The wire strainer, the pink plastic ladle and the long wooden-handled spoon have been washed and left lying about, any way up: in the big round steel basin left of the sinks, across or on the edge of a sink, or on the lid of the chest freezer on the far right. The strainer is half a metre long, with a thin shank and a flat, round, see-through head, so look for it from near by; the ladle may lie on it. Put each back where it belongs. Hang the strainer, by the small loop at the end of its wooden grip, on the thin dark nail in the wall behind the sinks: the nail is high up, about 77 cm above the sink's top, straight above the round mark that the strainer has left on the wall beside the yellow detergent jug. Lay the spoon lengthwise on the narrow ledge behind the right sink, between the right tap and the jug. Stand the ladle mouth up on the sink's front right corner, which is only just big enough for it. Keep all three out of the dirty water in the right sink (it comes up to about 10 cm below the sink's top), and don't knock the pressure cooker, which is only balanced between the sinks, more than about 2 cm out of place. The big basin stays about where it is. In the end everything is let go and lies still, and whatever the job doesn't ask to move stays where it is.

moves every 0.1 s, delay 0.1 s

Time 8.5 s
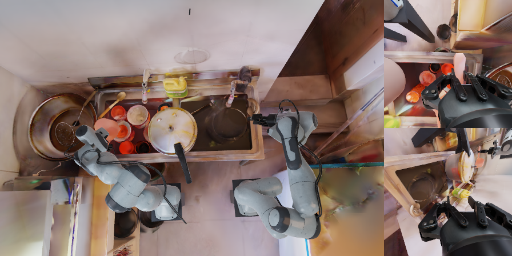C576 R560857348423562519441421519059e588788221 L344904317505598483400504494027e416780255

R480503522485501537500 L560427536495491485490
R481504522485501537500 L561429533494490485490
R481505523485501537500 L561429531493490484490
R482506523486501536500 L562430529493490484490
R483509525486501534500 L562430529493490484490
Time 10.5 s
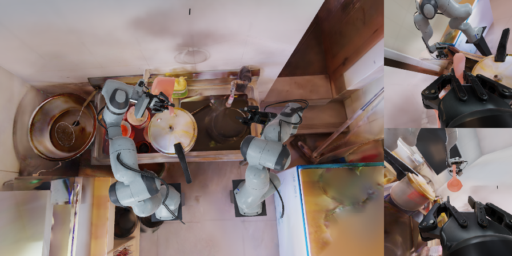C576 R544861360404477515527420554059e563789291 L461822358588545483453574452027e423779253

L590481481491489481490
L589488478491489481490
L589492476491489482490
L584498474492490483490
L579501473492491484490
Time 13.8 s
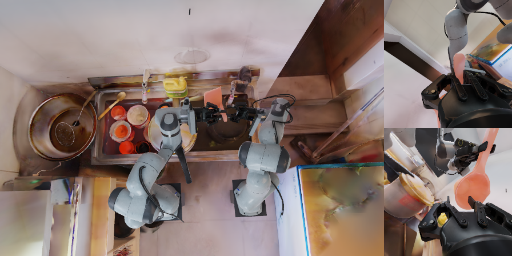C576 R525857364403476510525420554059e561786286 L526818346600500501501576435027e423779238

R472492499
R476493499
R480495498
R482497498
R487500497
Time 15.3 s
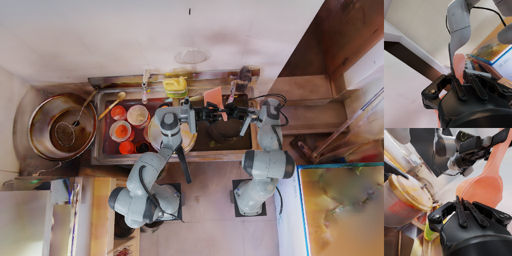C576 R513854364404476511526421555006e564783278 L526818347600500501501576435027e423779238

R500500500501500500494 L500502498
L500502498
L500502498
L500502498
L500502498
L500502498
L500502498
L500502498
L500502498
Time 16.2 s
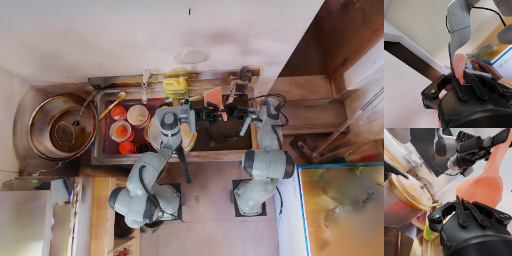C576 R513854364404476511526420554006e564783278 L526818347600500501501576435027e423779238

L500502499
L500502499
L500502499
L500502499
L500502499501500500533
L500502499501500500533
L500502499500500500533
L500499500500500499524
L500496501500500499515
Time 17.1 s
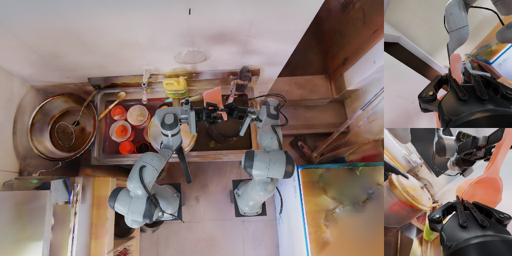C576 R513854364404476511526420554005e564783278 L526819346600501500500577436049e423779238

L499495503500499499506
L499495503
L499495504
L499495504
L499495503
L499496503
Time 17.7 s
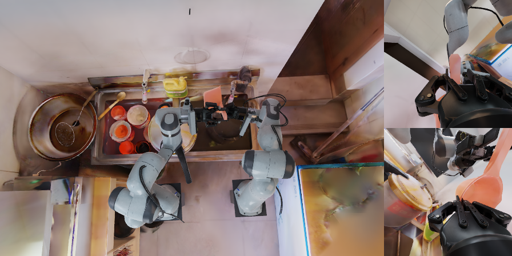C576 R513854364404476511526420554005e564783278 L526819346600501500500577436059e423779238

L499497503
L500499502
hold
hold
hold
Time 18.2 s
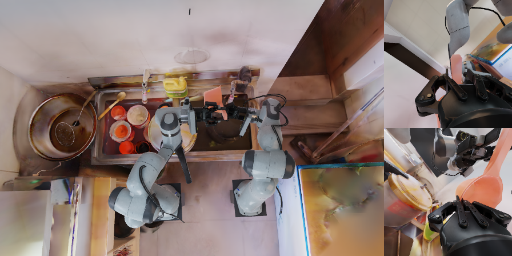C576 R513854364404476511527420554005e564783278 L526818346600500501501577436059e423779238

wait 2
L488499498
L476498495
R506504498504496497495 L451494489
R512509494508492495495 L429491480
R523520488515485490495 L412489474
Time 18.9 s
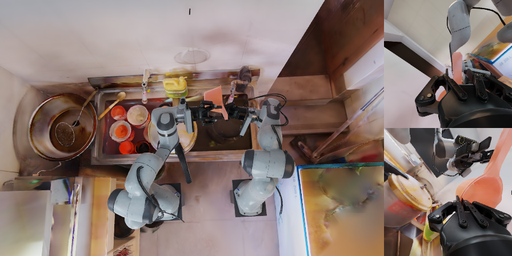C576 R514854364404475510526420554005e563783280 L519817348600500503502577436059e422780236

R532530483522479485495 L405489470
R537538481527475482495 L406499476503505505485
R540542481529473480495 L410509483507508509485
R540543481529472480495 L415523499512511515488
R540542481529471481495 L420533514516513519500
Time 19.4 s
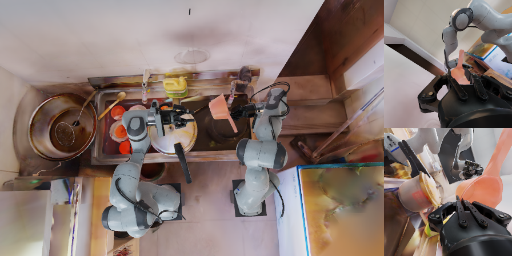C576 R526863357402493482501406534005e558789291 L483815343600504501497580440045e416782227

R541539481530470482495 L422540526518515523500
R542537481530469482495 L423546533519517525500
R543536481530469482495 L422548536519518526500
R544537483531470482495 L420549537519518526500
R545536483531470483495 L417548536518518527500
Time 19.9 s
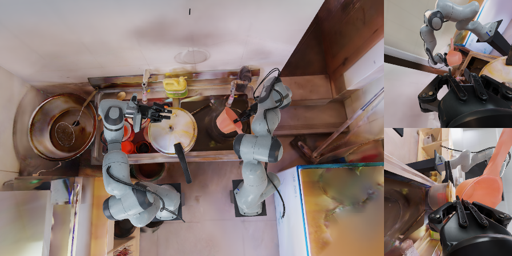C576 R542876350416526453473404497005e556793297 L452828350595532493468587462044e417780243

R544534483532470483495 L415547534518518527500
R542531482532470484495 L414545533518518527500
R541528481533470485495 L414544532517518526500
R540527478532470486495 L413543531517518526500
R539527476532470487495 L413543530517518526500
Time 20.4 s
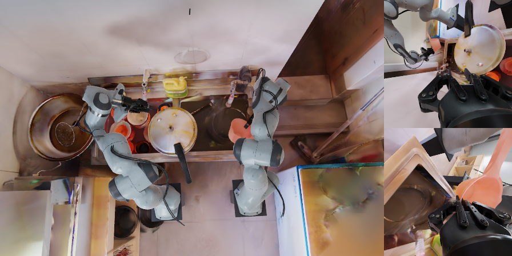C576 R560891345447562442459421454005e557789290 L421844363578563492437577492044e421781265

R537528475532470489495 L412544531517517526500
R533528476533470491495 L412544532517517526500
R531529476533470492495 L412543531517516526500
R527530478533470493495 L412543531517516526500
R522528481528477497495 L413542530517516525500
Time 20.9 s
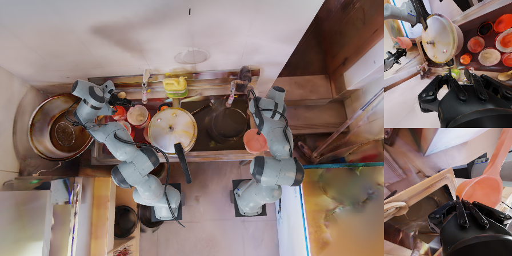C576 R581903336485587453468451419005e573781269 L389859376553585500417552521044e421786279

R519526484523483500495 L413542529517516525500
R513520489516489502495 L413542528517516525500
R510516494512492502495 L414542528517516526500
R503509500509493502495 L416542528516516525500
R499505505507493502495 L419543528516516524500
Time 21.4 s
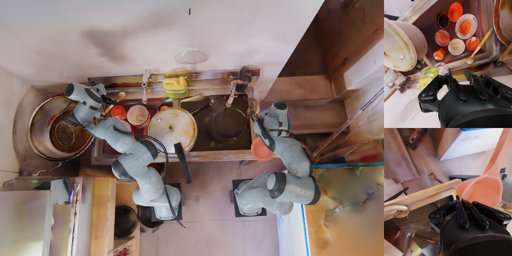C576 R591912329494594467478466409005e587781253 L356873388524596517411515543044e419791288

R497502507506493502495 L421544530517516523500
R497501507506493502495 L421545530518516523500
R497501507506493502495 L425544529514514519500
R497501507506493502495 L428543528511512516500
R496500505505495502495 L437536527506509510500
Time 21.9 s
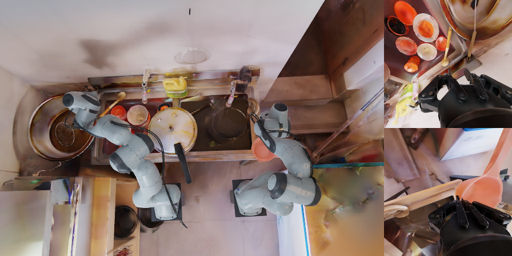C576 R591913329494595469480468407005e588781252 L325888398500593537420478556044e412799297

R496499503503497501495 L444531527503506506500
R497499502 L458524524501505504500
L469519521500504502500
L484513515500504501500
L494509511499504499500
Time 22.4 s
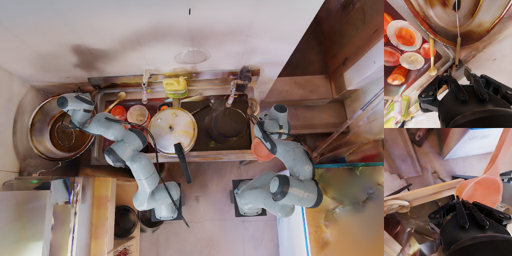C576 R590913330494596472484471406005e590782250 L306897404494591541424469557044e402811304

L501506506499504499500
L504505504499504498500
L505505502499504498500
L505506501499504498500
L503506500499503498500
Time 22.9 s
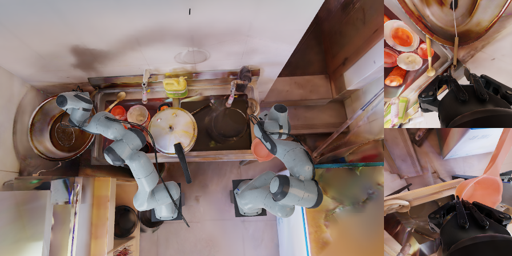C576 R590913330494596472484471406005e590782250 L305897406494591542425468558044e400814306

L501504500
L501502500
hold
hold
hold
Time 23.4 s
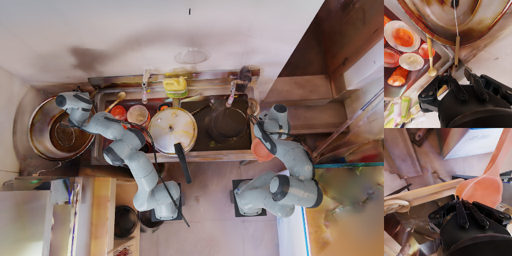C576 R590913330494596472484471406005e590782250 L305899406496591541426470560044e399815306

hold
hold
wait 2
R500508501
R500517501
R500527500499500501495
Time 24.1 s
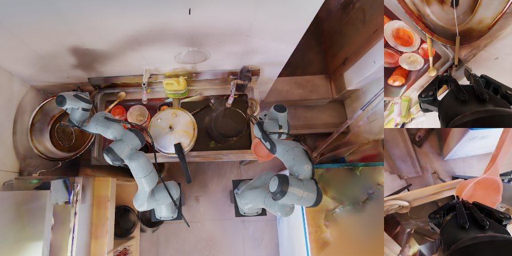C576 R591914330495596472484472406005e588781252 L305898407496591541426470560044e399815306

R498533498
R498533497497499501495
R500531496
R501526497
R501522497
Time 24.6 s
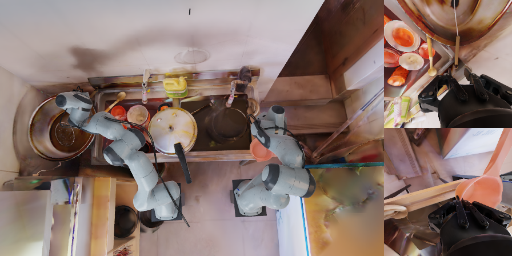C576 R590923331494596471483470406005e582781262 L305898407496591541426470560044e399815306

R501518496
R501515496
R500513496
R500512496
R499510496
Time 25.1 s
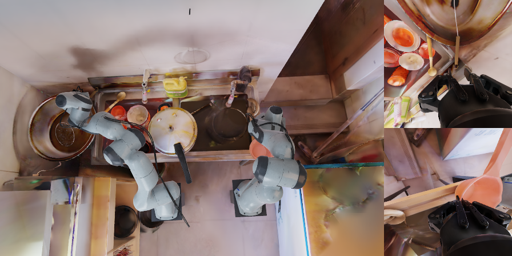C576 R590928331496595470483470406005e574781270 L305898407496591541426470560044e399815306

R499507495
R499505495
R498504496501499503495
R497503496501500503495
R497503496501500503495
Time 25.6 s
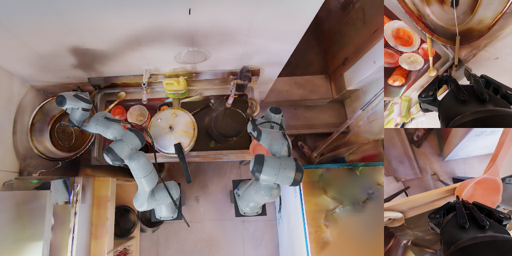C576 R591930331496595470483470406005e571781272 L305898407496591541426470560044e399815306

R497503496
R498502497
R498501498
hold
hold
